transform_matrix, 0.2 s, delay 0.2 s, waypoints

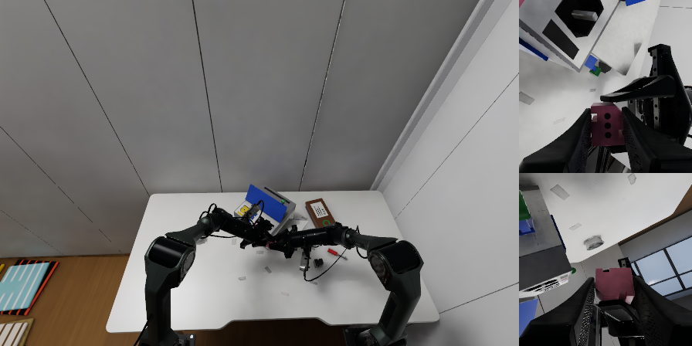R 311 -21 155, 11 88 -46, -87 31 39, 38. L 318 -6 154, -9 -81 -58, 16 -58 80, 28. Camera -84 59 985, 67 -3 -74, -3 -100 2
right matrix: -0.486 -0.867 0.107 0.311 -0.358 0.309 0.881 -0.021 -0.797 0.390 -0.460 0.155; gripper: 0.038
left matrix: 0.984 0.156 -0.089 0.318 0.019 -0.585 -0.811 -0.006 -0.179 0.796 -0.578 0.154; gripper: 0.028

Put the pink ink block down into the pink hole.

right matrix: -0.481 -0.870 0.110 0.309 -0.356 0.308 0.882 -0.044 -0.801 0.385 -0.458 0.167; gripper: 0.048
left matrix: 0.984 0.156 -0.089 0.318 0.020 -0.587 -0.809 -0.006 -0.179 0.794 -0.581 0.154; gripper: 0.018
